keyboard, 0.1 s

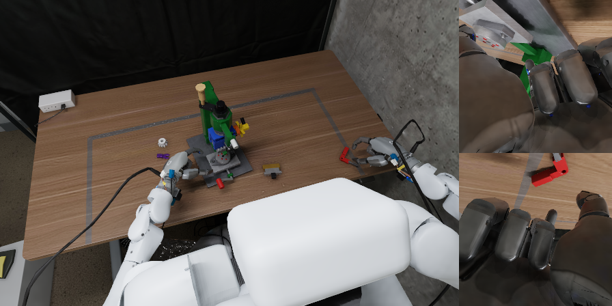R 471 914 582, -44 87 23, -12 19 -97, 33, tips -64 -141 233, -60 -184 233, -30 -144 134, -9 -147 131, 10 -154 122. L -97 920 542, 66 70 27, -43 5 90, 76, tips -72 124 225, -72 216 226, -30 153 127, -9 155 124, 10 161 115. Camera 993, 0 84 54, 100 0 0

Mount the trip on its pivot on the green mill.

R> f2 w2 i1 q5 l4 z2 L> d2 r9 s5 q1 l7 x7 thumb 1 3 0 index 1 -1 0
